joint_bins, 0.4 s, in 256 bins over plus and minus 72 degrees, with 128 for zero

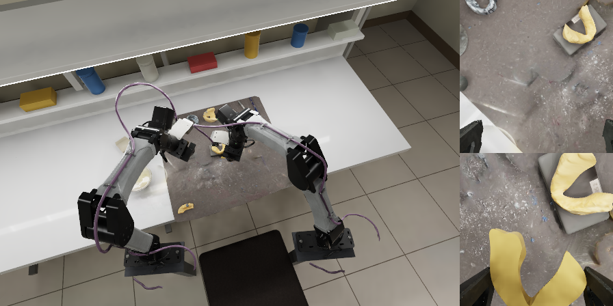R joints 39 127 110 -63 -6 -32, 355 -3 91, 6 17 -98, 94 -33 0, 66. L joints -17 89 75 -51 7 16, 349 184 178, 36 -23 -90, -56 -83 -1, 89. Camera -122 27 980, 47 -2 -88, -8 -100 -2

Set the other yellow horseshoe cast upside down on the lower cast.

134 138 142 136 142 180 173 128 128 128 128 128 128 255
